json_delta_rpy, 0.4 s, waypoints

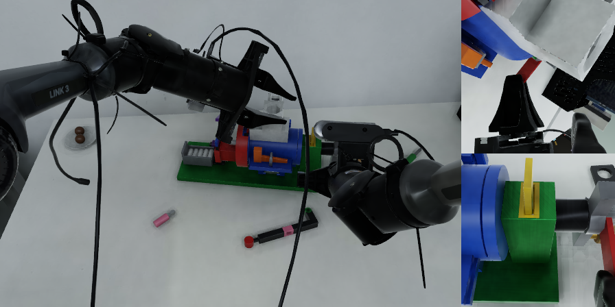R 401 -137 63, 77 -13 -63, -16 -99 1, 3. L 433 -36 182, 21 -80 -57, 50 -41 76, 28. Camera -12 20 547, 69 4 -72, 0 -100 -5

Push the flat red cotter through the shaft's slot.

{"right": {"position": {"x": 1.9, "y": -0.3, "z": 0.5}, "rotation": {"roll": -0.5, "pitch": 1.0, "yaw": -0.1}, "grip": 0.00}, "left": {"grip": 0.30}}
